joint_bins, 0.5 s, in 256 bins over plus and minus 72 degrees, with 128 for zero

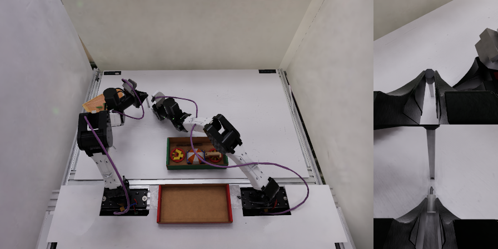R joints 46 150 108 25 -3 -1, 465 208 2, 61 74 -30, 77 -64 0, 13. L joints 7 112 55 48 49 7, 496 246 105, 74 -66 -10, -67 -74 -1, 14. Camera -181 18 937, 51 1 -86, 0 -100 -1

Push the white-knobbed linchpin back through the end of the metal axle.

128 129 129 128 128 128 0 128 128 128 128 128 128 0
